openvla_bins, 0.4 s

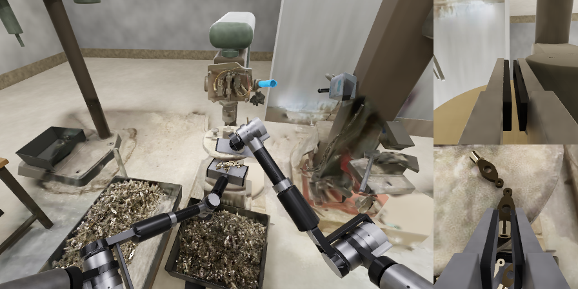R 99 31 828, 17 13 98, 97 15 -19, 7. L 86 55 940, 34 -46 82, -94 -21 27, 3. Base. Camera 1038, 0 -80 -60

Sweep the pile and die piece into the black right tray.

119 132 123 129 131 129 11 127 129 128 127 128 127 6 128 128 128
